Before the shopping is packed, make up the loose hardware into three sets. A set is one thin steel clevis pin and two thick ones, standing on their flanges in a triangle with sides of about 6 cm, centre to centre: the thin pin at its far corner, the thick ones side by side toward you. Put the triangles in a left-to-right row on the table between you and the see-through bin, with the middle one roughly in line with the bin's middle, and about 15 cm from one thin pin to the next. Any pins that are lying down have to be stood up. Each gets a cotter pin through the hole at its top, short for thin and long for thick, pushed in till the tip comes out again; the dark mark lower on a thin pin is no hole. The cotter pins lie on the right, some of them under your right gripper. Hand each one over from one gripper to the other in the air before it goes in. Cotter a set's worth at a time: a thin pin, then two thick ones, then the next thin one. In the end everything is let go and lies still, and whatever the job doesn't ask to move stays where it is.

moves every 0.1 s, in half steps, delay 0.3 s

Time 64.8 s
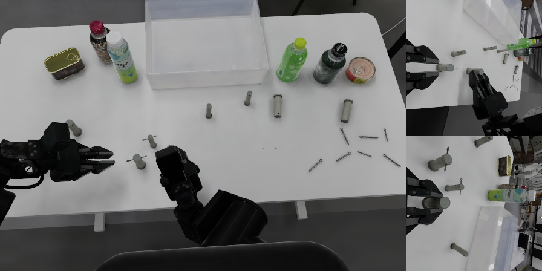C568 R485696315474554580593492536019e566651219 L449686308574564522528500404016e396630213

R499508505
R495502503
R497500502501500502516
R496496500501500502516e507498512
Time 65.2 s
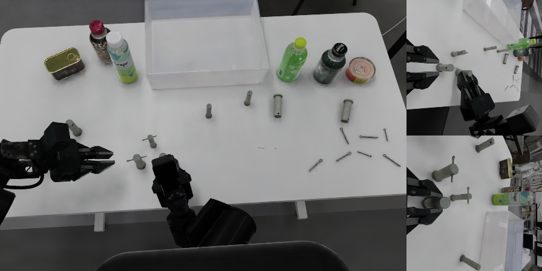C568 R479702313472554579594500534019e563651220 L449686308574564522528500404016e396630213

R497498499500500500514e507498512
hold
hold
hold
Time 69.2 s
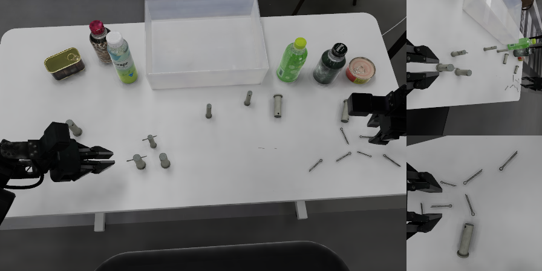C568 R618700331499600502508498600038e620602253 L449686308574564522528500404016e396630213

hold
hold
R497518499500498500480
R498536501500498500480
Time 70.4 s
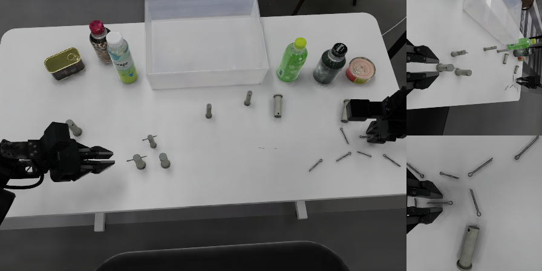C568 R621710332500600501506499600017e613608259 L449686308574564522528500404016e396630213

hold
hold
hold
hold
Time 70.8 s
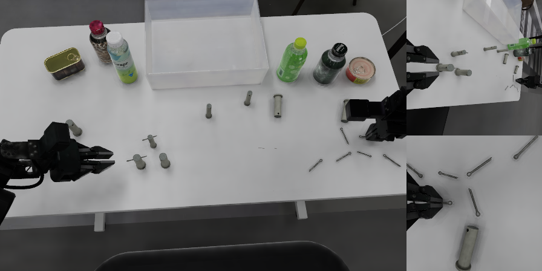C568 R621710332500600500506500600003e612608259 L449686308574564522528500404016e396630213

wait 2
R502480499 L502500499
R502458499 L506500499499496498500
R478444502504496502498 L510500497496494498500
R452444501509492507498 L512498493493494497500
R414458493516486511498 L515496494492492495500
R391470488522482513498 L519496493492490495500
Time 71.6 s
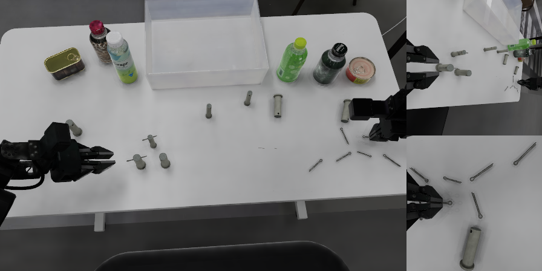C568 R621706330500600500506500600003e616606256 L450687308574564522529499404016e396630212

R370480477521478516498 L523498491491490493500
R366482478524476516498 L523498488491488493500
R367480477525476515498 L525498487489486493500
R366480475523478514498 L529496485486486492500
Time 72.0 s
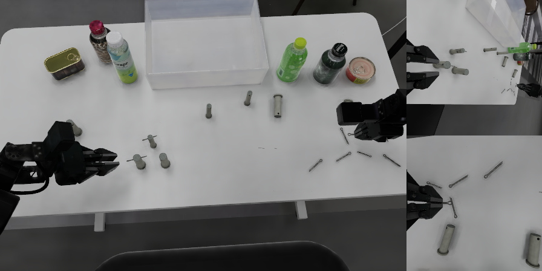C568 R604699329493599511497489599003e624601249 L453686306574563523535493407016e397631211

R366480475524478513498e502520480 L530496487486486492500
R367480477524478513498e497526483 L530494487488486491500
R367482472524480513498 L530494487488484491500
R366480475526478512498 L530496487488484491500
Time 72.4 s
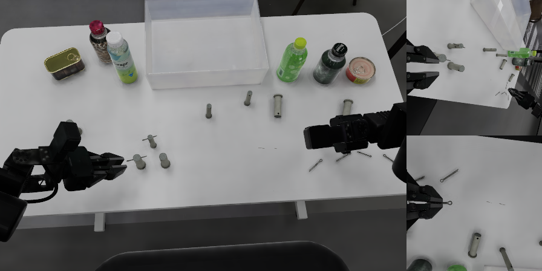C568 R578695325481594527484470594003e626601244 L457686304575562525543483411016e399632208

R364482471526478512498 L531496486487486489500
R364484471523480512498 L531496486485486490500
R365484469525480511498 L530494487486486492500
R367482472528480511498 L528494488488486491500
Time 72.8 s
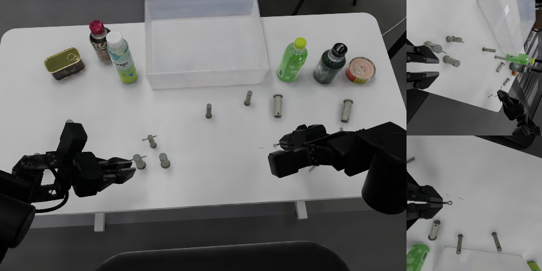C568 R552691321468586541474451583003e624607243 L463685301575560528551473419016e403635205

R368486469525480511498 L526496489488486491500
R366484470525480511498e446560511 L526496489488488491500
R366484470527482510498e440562508 L523494491490490492500
R370486470527484510498 L518496491491490493500
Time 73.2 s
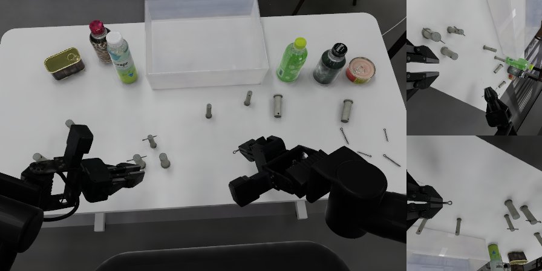C568 R526688316456574551467434568003e618615246 L468685299576558529557462427016e408638203

R381488473526484508498 L516498493492492495500
R392490476523486507498 L515496494494494494500
R418494484516490504498 L511496496495494496500
R439494487511492503498 L508498498496494498500
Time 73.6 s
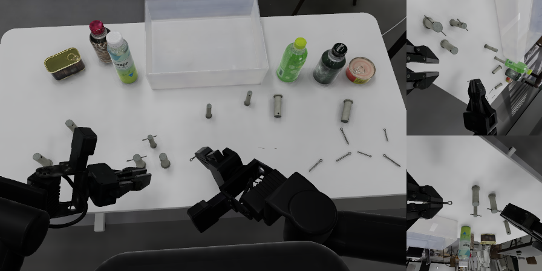C568 R503684312446561558465421550003e607625248 L472684297576557530560455434016e412641202

R470496497508498502498 L506498499
R489498502
hold
hold
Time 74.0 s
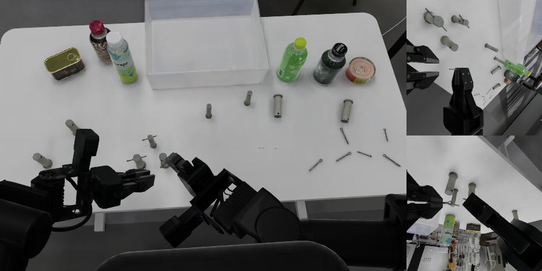C568 R485682308439551561464414537003e597631251 L474684296576556532562451438016e415642200

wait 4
L511502510
L518502519
L523500523
L519500524
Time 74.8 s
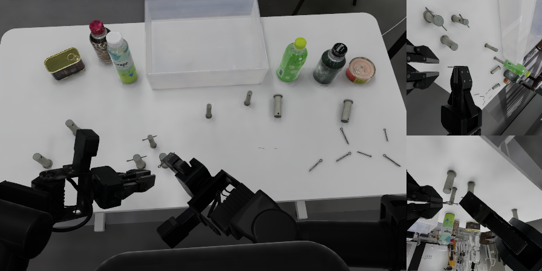C568 R484682308439550562465413535003e596632251 L474684296576556532562451439016e415642200

L515500517
L510500513
L505500509500500500484
L500500504500500500484
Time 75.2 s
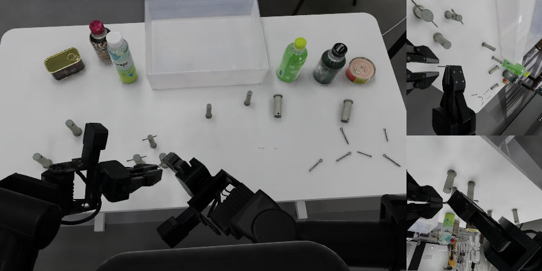C568 R484682308439550562465413535003e596632251 L478684299577556532562450439016e418644204

L501500502500500500491
hold
hold
hold
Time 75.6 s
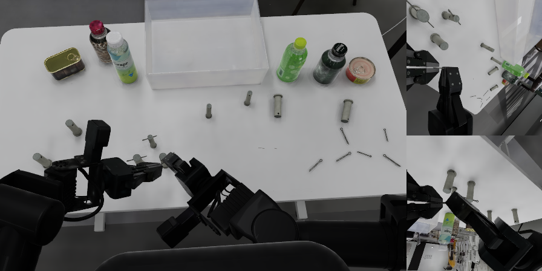C568 R484682308439550562465413535003e596632251 L479684301576556532562451439003e418645206

R502500499499500498519
R502500499499500498519
R500498500500498500516
R499498498500498500505 L497500502
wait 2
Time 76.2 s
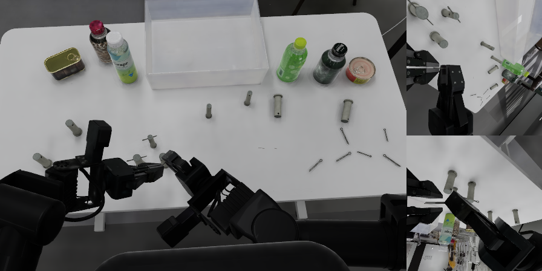C568 R484682308439550562465414536019e596631251 L480684301577556532561450439003e419645206

hold
hold
R512490486
R528478472
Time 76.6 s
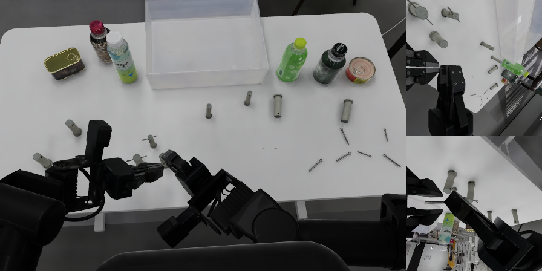C568 R484682308439550561464414535022e596631251 L480684301577556532561450439003e419645206

R527486475492502510500
R519498482482504517500
R513510499471506526500 L496504498505496504497
R505518509461506532500 L491506493508494509497
R506524522459510533506 L487510482512488516497
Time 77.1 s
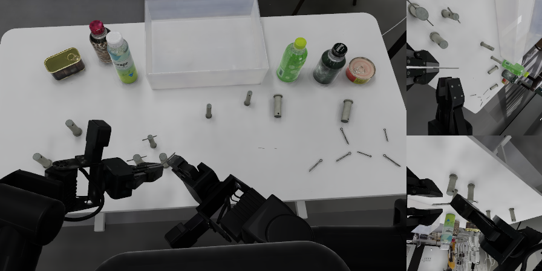C568 R488680303437550560468414539022e601630248 L479684301577556532562450439004e419645205

R505526525458510532506 L483512480517482520497
R506530522456510531506 L484516470519480524497
R505528525455510529500 L482520466520480525497
R503530524452508529500 L487520466518480526497
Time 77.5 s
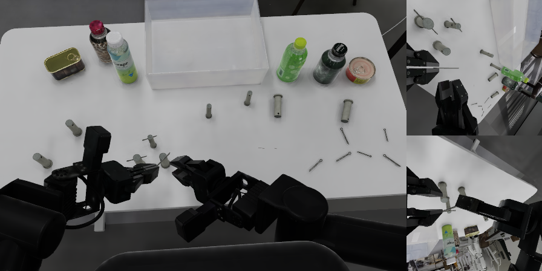C568 R488684303428550548489424564025e604630245 L476685301568560542570462440004e419644199

R503530524451508527500 L488522468516478527497
R503532524452508524505 L495518473515482521497
R501530521452508524505e465524495 L501518474510486517497
R499528517451508520506e461524497 L501534483505494509497
